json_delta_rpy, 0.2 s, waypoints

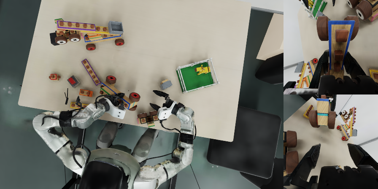R 320 -97 134, 22 92 -33, 78 3 62, 71. L 285 46 134, 49 -48 -72, -79 9 -60, 31. Camera 268 -50 935, 7 1 -100, 25 -97 0

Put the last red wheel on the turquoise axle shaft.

{"right": {"position": {"x": 0.3, "y": -0.8, "z": -0.6}, "rotation": {"roll": 0.0, "pitch": -0.3, "yaw": 0.1}, "grip": 0.88}, "left": {"position": {"x": 3.4, "y": 2.9, "z": 0.0}, "rotation": {"roll": 7.8, "pitch": -15.3, "yaw": -13.9}, "grip": 0.00}}
